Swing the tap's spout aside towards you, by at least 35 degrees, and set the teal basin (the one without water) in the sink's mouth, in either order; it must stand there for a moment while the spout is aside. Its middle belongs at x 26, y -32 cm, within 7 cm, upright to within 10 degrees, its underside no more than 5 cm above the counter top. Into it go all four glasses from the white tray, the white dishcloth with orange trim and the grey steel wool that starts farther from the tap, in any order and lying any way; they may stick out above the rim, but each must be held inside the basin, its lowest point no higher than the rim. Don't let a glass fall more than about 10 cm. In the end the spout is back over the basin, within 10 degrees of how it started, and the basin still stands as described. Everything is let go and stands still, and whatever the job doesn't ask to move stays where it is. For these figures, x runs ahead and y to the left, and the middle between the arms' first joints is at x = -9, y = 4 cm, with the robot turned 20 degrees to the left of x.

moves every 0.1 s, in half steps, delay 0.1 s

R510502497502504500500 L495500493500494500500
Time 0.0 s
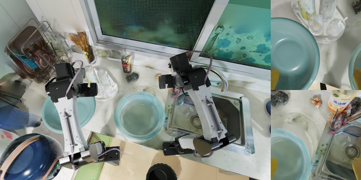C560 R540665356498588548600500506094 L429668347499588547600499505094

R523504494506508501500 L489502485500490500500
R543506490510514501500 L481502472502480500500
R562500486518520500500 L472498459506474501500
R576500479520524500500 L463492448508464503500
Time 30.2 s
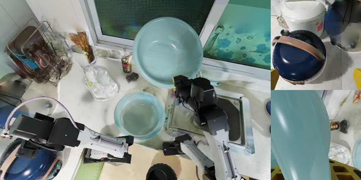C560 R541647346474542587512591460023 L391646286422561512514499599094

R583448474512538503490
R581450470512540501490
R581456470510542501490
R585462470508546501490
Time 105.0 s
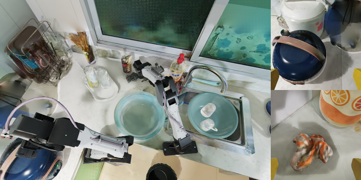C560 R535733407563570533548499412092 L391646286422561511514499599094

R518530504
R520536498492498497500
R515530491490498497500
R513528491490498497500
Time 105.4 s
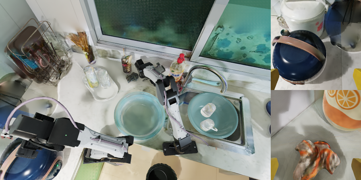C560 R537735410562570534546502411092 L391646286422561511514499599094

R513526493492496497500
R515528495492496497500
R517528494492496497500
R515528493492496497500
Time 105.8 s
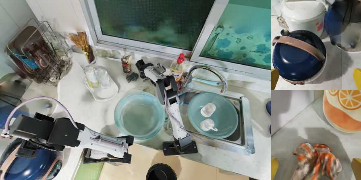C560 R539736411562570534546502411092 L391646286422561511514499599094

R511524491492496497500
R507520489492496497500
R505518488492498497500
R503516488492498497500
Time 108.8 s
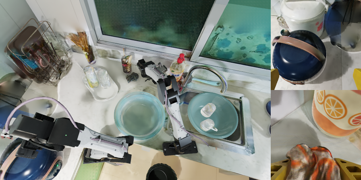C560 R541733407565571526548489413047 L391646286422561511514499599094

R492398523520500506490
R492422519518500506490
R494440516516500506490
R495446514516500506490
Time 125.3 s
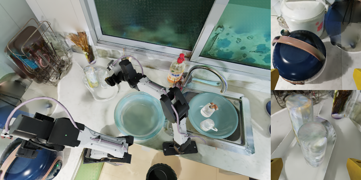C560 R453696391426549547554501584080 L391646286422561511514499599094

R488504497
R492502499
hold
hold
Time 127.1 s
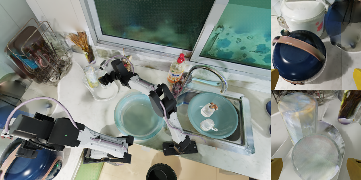C560 R440704398424548543550501587080 L391646286422561511514499599094

R491514507
R495512508
R493508511
R491510513
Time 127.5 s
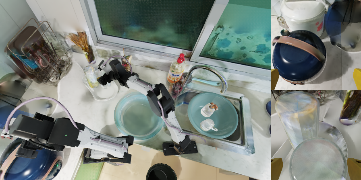C560 R437705399423548543549501587080 L391646286422561511514499599094

R491514511
R491516509
R495514508
R499508506
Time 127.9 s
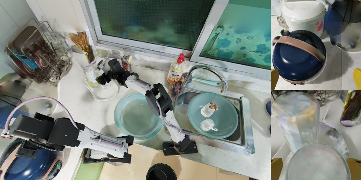C560 R435706400423548543549501587080 L391646286422561511514499599094

R503506506
R503504506
R505506507
R505506507
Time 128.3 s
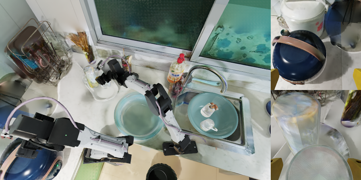C560 R435706400423548542549501587080 L391646286422561511514499599094

R504508504
R504506504
R502502502
hold
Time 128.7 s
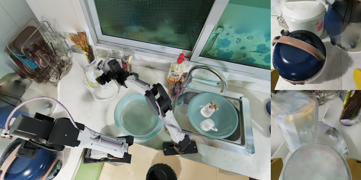C560 R435707400424549543550501587080 L391646286422561511514499599094

hold
hold
R500498500500498500460
R500498500500498500460
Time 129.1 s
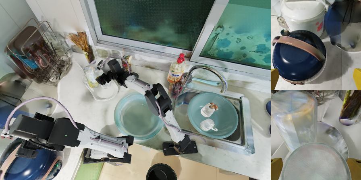C560 R435707401425549544551501586073 L391646286422561511514499599094

R500498500500498500460
R500498500500498500460
R500498500500498500460
hold
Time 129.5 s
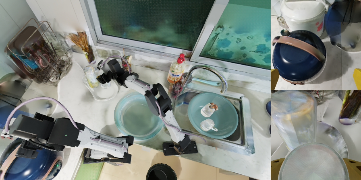C560 R435707401425549544551501586065 L391646286422561511514499599094

R500488500502498502490
R500480500504498504490
R500462500503498506490
R500442498503498506490
R500414498503498506490
R500388500505498507490
R498366504509498509490
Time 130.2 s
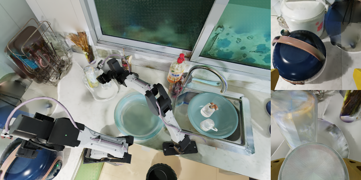C560 R436706400426553542551503586065 L391646286422561511514499599094

R495354506513498513490
R496368504513498513490
R500392502509498509490
R500420500507498509490
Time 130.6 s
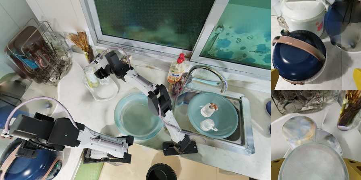C560 R435692401426552542551502586065 L391646286422561511514499599094

R498442502509498509490
R500464502507498507490
R500470502505500507490
R500470502505500507490
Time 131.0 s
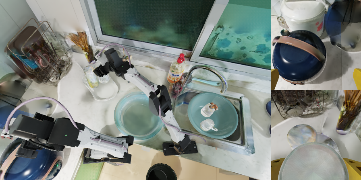C560 R435688401425551543551502586065 L391646286422561511514499599094

R500470502505500507490
R500472500506500505490
R500474500
R502476500
R502476500
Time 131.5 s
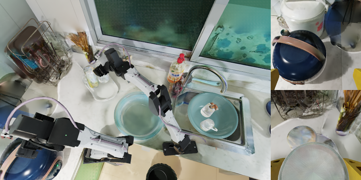C560 R435687401425550543551502586065 L391646286422561511514499599094

R502480498
R502480498
R502482498
R502482498
R502482498
R502484498
R502484498
R502484498
R502486498
R502486498
R500490500
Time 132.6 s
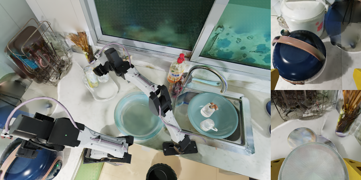C560 R435685401425549543550501586065 L391646286422561511514499599094

R500496500
hold
R500506500
R500506500
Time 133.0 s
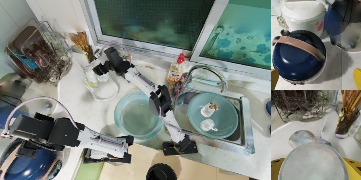C560 R435684401424548544550501586065 L391646286422561511514499599094

R500506500
R500506500
R500506500
R500506500
R500506500
R500504500
R506504499
R514502497498504500490
R527502493498508500490
R539502490498512500490
R555502489498518498490
R567506490496524498490
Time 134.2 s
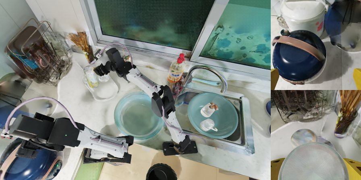C560 R438682398424547546552500586065 L391646286422561511514499599094

R581508494496530498490
R591510497494534497490
R599512499494536497490
R600512500494538497490
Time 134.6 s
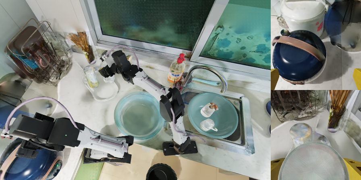C560 R449678394429546553560500580065 L391646286422561511514499599094

R602514500494538497490
R601516498494540497490
R599518497494538497490
R599520497494538495490
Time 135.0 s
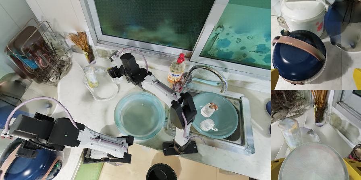C560 R463675392438546564572501569065 L391646286422561511514499599094

R601520498496540496490
R599520497496540496490
R601524498494540495490
R603524498494540497490
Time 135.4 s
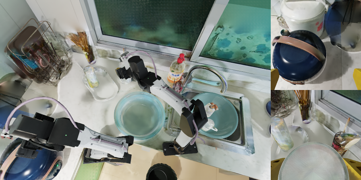C560 R477672389449545573582500557065 L391646286422561511514499599094

R603528496492538495490
R603532494492540495490
R601532492492540495490
R599534489492540495490
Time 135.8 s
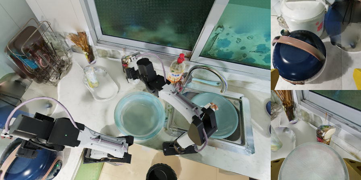C560 R492669386461544580590501544065 L391646286422561511514499599094

R601536490490540495490
R604538488490540495490
R602540488492540495490
R600542484492540495490
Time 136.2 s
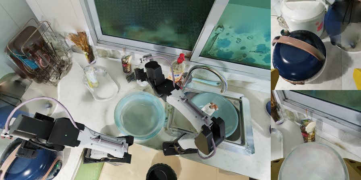C560 R506668382474545585596501529065 L391646286422561511514499599094

R598544481493540493490
R598546481491540493490
R598546479491542493490
R599548477490542495490
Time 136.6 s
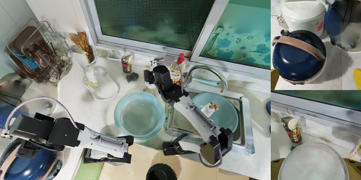C560 R520667377487545589599502514065 L391646286422561511514499599094

R597550477492542495490
R597552475492542495490
R597554471491542493490
R593554471491540493490
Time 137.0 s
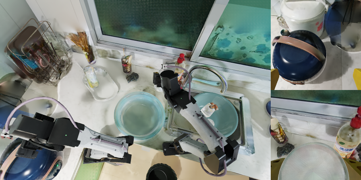C560 R533668372501544590600503497065 L391646286422561511514499599094

R591554469491540493490
R592556467491540493490
R590558466491540493490
R590558464490540495490
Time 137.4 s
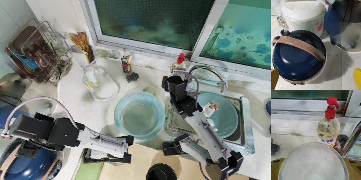C560 R546670365515544588598503481065 L391646286422561511514499599094

R590560462488540495490
R588560462489540493490
R586558462489540493490
R588560460489540493490
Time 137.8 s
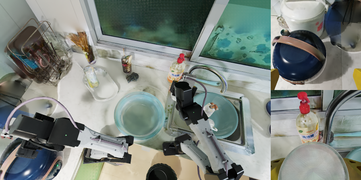C560 R559673357529544585594504466065 L391646286422561511514499599094

R586560460486540495490
R586560458486538495490
R584558458486538495490
R582560458484536494490
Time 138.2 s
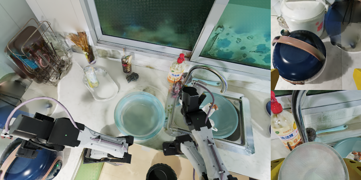C560 R572676350544544579586505449065 L391646286422561511514499599094

R580562461484534494490
R580564463482532496490
R575566467480528498490
R575564471482526498490
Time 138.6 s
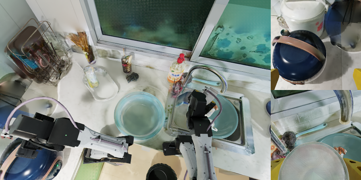C560 R586679341559543569574506433065 L391646286422561511514499599094

R575566473484524500490
R573570475482522500490
R572574479480522502490
R574576485480522504490
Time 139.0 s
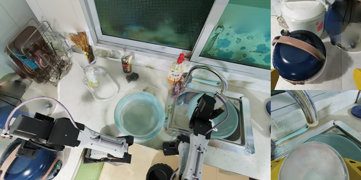C560 R599683335570541558562506421065 L391646286422561511514499599094

R576578487481522506490
R577586489479520510490
R577588489481520510490
R575586491481518510490
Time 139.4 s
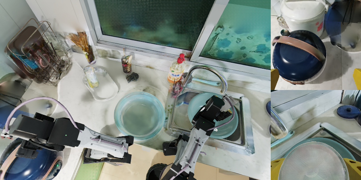C560 R612687333578540547550505413065 L391646286422561511514499599094

R571588493483514512490
R571588495483512512490
R570590499483508512490
R568588501485504513490
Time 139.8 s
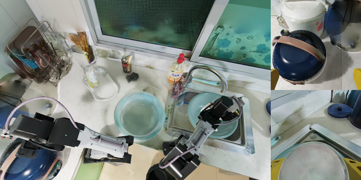C560 R625692333582541539542504409065 L391646286422561511514499599094

R564594502485500515490
R560594506485498515490
R543604508487498513490
R529610507489498511490
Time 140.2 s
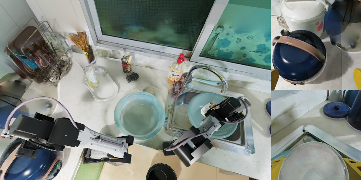C560 R637700334583543537539502408065 L391646286422561511514499599094

R510620503489498511490
R491640493486500517490
R481644490484500519490
R479632490486502517490
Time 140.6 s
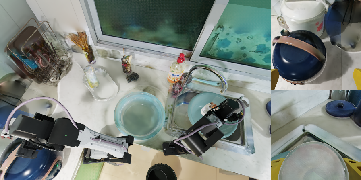C560 R640710337583540538541503409065 L391646286422561511514499599094

R481610488487502515490
R479600490487502515490
R479590488487502513490
R477588488487502513490
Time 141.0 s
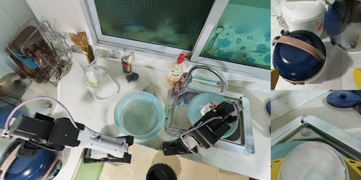C560 R640719337583541538541502409065 L391646286422561511514499599094

R477584484487502515490
R478576482487504515490
R478570482489504513490
R479570484489504513490
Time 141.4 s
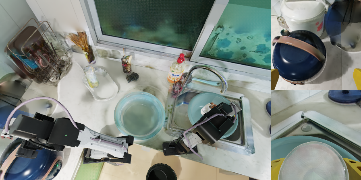C560 R640723338582542539542502409065 L391646286422561511514499599094

R478576482489504513490
R478578482487504513490
R476572480487504515490
R476564480487504515490
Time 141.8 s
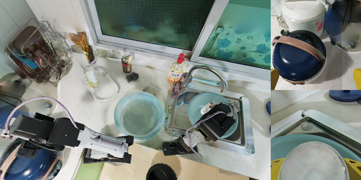C560 R640726338582542539542502409065 L391646286422561511514499599094

R478556480489504513490
R480556480489504513490
R478556480489504513490
R478556480489504513490
R482546482491504511490
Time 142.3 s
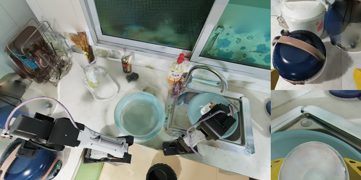C560 R638729337581544538542501409065 L391646286422561511514499599094

R491524489495504506490
R498506496
hold
hold
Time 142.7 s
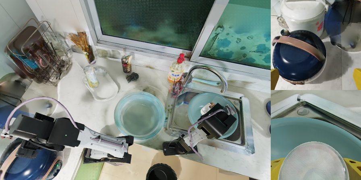C560 R637733336580548535540500408065 L391646286422561511514499599094

hold
R500502500500500500520
R500502500500498500520
R500502500500500500517
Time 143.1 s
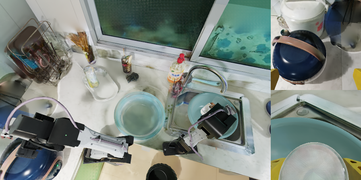C560 R637732336581547535540500408075 L391646286422561511514499599094

R496508500
R496508500
R496508500
R490498495
R485488492
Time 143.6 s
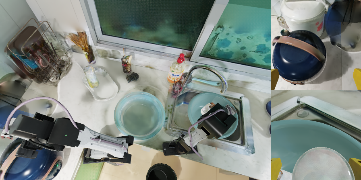C560 R637732336581547535540500408084 L391646286422561511514499599094

R473466489
R467444487
R459430488505498494500
R453426489505496494500
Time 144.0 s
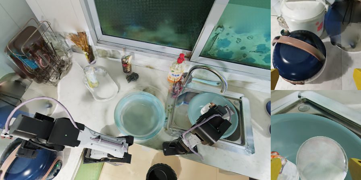C560 R632729334579551534541499409084 L391646286422561511514499599094

R442436498505490494500
R437446508505486494500
R428462515504482498500
R426470519502480500500
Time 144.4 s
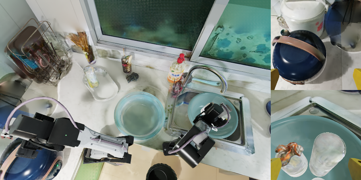C560 R621720334576551541548499412084 L391646286422561511514499599094

R428472519502482500500
R428472519502482500500
R428470519504482500500
R434466520506482499500
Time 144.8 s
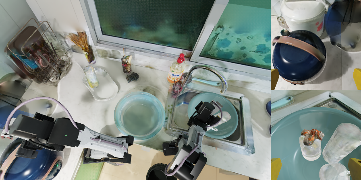C560 R606718338567554550560498420084 L391646286422561511514499599094

R435460524506484499500
R433456528506484499500
R437448530510484497500
R441444532512486497500
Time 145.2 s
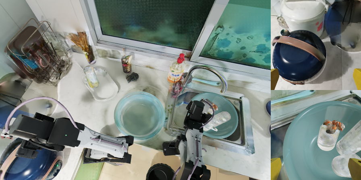C560 R592717342558557558572497431084 L391646286422561511514499599094

R439446532512486497500
R439446532512486499500
R438450534512488499500
R438454536510488499500
